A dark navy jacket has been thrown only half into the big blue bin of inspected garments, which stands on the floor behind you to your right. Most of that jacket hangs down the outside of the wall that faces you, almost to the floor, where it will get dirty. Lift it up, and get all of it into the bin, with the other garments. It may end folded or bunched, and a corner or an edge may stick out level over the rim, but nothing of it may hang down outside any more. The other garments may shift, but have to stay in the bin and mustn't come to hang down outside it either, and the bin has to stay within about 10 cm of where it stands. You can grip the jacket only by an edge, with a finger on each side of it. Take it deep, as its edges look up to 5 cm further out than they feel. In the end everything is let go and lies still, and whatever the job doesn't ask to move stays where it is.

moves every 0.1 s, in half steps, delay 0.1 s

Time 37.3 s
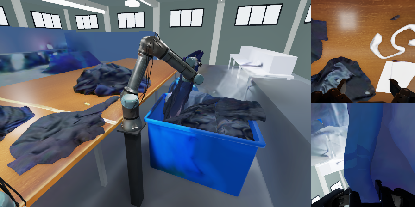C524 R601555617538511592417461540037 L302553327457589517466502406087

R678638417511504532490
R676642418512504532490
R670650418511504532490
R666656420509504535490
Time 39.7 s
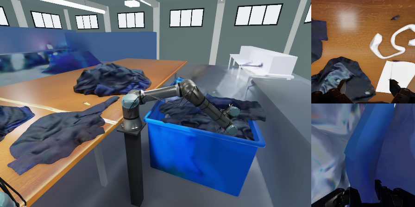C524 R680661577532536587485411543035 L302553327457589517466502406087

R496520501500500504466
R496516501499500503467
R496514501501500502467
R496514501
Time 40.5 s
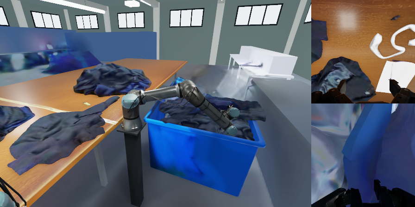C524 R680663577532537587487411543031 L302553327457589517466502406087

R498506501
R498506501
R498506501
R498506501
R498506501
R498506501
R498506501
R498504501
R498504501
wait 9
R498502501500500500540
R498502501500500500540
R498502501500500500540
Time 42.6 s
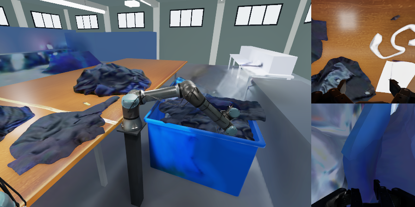C524 R679663577532537587487411543030 L302553327457589517466502406087

R498502501500500500540
R498502501500500500540
R500500500500500500540
R500500500500500500525
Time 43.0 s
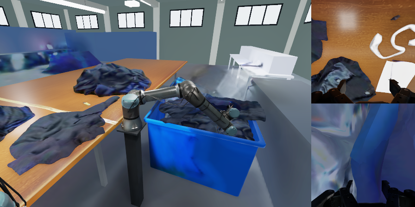C524 R679664577532537587487411543066 L302553327457589517466502406087

R500500500500500500517
R500500500500500500516
R500500500500500500507
hold
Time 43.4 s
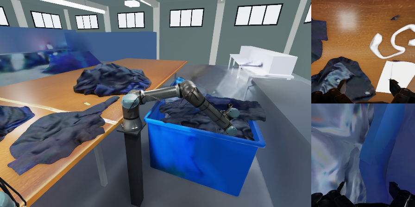C524 R679664577532537587487411543088 L302553327457589517466502406087

hold
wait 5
R501492474
R499486447
R500472406
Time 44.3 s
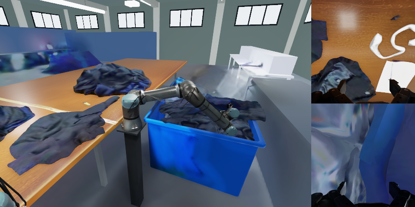C524 R679664577531537587487411543088 L302553327457589517466502406087

R499456371
R499446348
R495440334
R484426339494492491500
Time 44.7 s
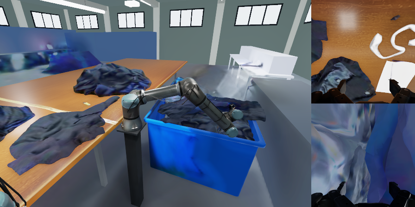C524 R679661563531537587487411543088 L302553327457589517466502406087

R474412347490486485500
R459394372479470469500
R443378393471456458500
R432366413463446448500
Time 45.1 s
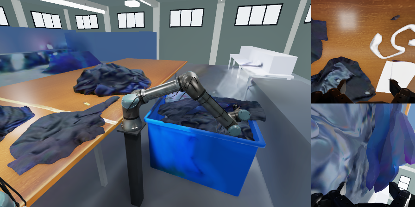C524 R676651545528539587480413546088 L302553327457589517466502406087

R422358427458438441500
R415352437456434438500
R412348440456432436500
R411346443455432434500
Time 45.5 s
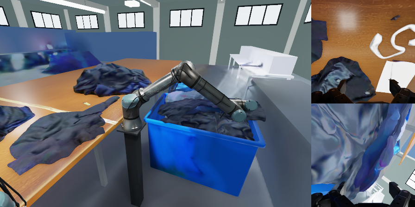C524 R668636536518549585450430551088 L302553327457589517466502406087

R411346443455432434500
R411346443455432434500
R413348442455432434500
R412348440456432436500
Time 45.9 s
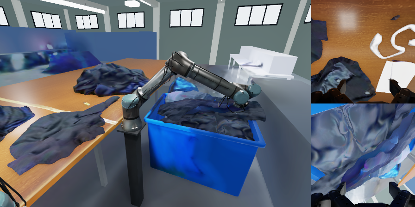C524 R658618529510561579421457543088 L302553327457589517466502406087

R414348439454432437500
R423366446458440443500
R435384455464448452500
R453418469475464465500
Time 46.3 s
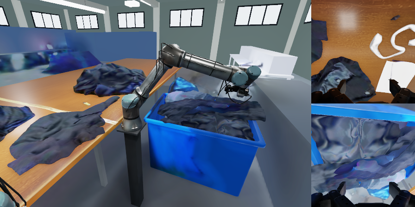C524 R648601522507573569404487524088 L302553327457589517466502406087

R470446479485476478500
R483468489491488488500
R491482493495494493500
R495488498
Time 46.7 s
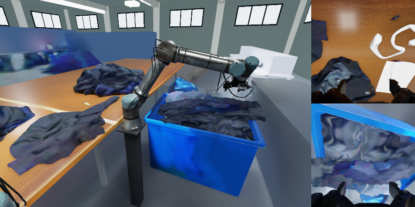C524 R644594519507577563401499512088 L302553327457589517466502406087

R497492499
R499494498
hold
hold
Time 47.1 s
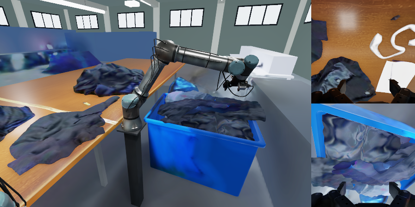C524 R643592519508578563401501511088 L302553327457589517466502406087

hold
hold
hold
hold
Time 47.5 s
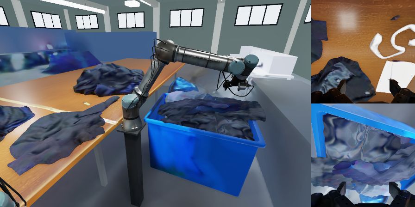C524 R643592518508578563401501511088 L302553327457589517466502406087

hold
hold
hold
hold
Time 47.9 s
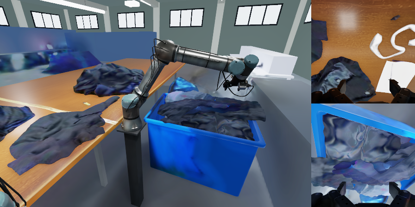C524 R643592518508578563401501512088 L302553327457589517466502406087

hold
hold
hold
hold
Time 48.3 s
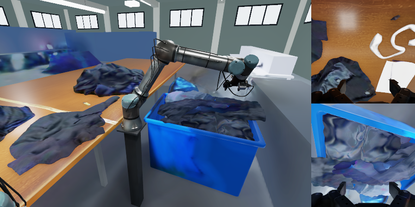C524 R644592519508578563401501512088 L302553327457589517466502406087

done
